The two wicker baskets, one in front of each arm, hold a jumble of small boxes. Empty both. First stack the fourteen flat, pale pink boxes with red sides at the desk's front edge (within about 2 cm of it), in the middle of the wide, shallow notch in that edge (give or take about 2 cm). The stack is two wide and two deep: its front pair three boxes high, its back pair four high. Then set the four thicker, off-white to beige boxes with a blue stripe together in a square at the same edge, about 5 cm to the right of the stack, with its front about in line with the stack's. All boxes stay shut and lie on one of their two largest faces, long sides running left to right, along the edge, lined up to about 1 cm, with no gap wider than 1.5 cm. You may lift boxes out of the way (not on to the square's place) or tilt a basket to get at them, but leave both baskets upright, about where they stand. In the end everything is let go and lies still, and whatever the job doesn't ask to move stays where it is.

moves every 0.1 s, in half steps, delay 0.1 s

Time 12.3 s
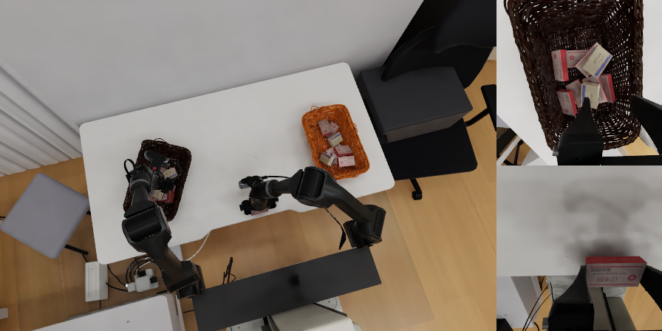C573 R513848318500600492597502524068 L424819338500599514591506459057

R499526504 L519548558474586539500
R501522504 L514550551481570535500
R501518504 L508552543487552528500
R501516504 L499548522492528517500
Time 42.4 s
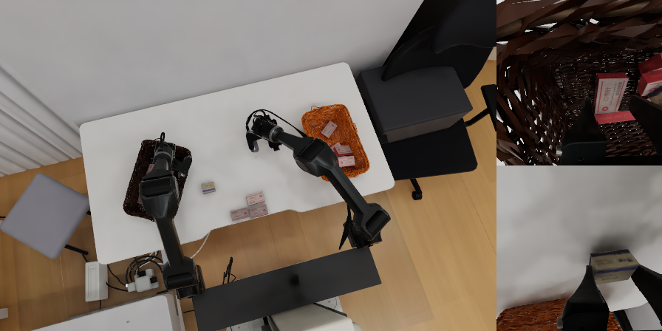C573 R532847393532592521475487596053 L421843354477597499469492405053

R501504504 L495526497
L495516497
L497510497
L499506498
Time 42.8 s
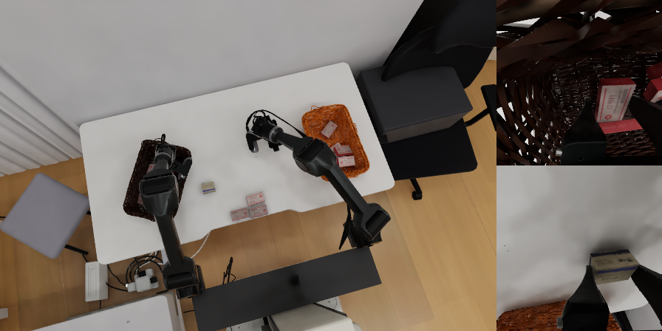C573 R532848393532592521475487596053 L421846354477597499469492405053

L499504498
L499504498
L499504498
L499504496
L499504496
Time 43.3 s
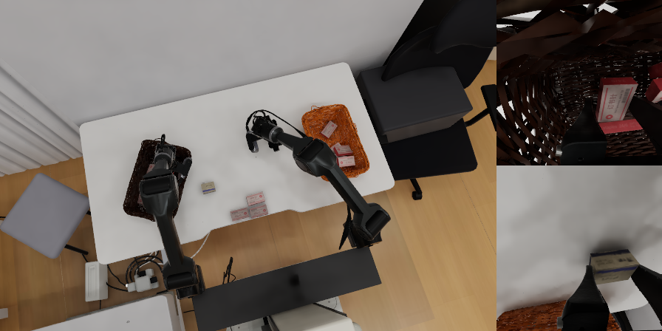C573 R532848393532592521475487596053 L421846354477597500469493405053

hold
hold
hold
hold
R500500500500502500514 L500500500498500500460
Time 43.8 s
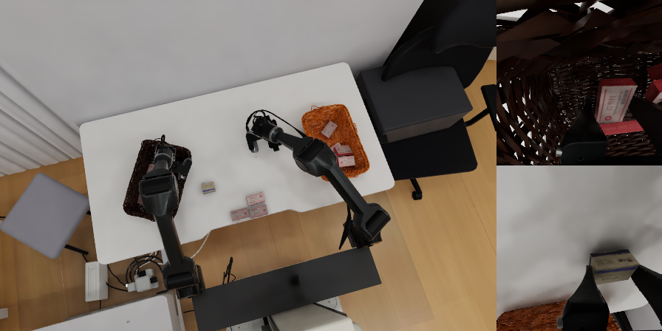C573 R532848393532592521475487596053 L421847353477597500469493405053

R500500500500502500512 L500500500498500500460
R500500500500500500509 L500498500500500500461
L500498500500498500462
L500498500500498500462
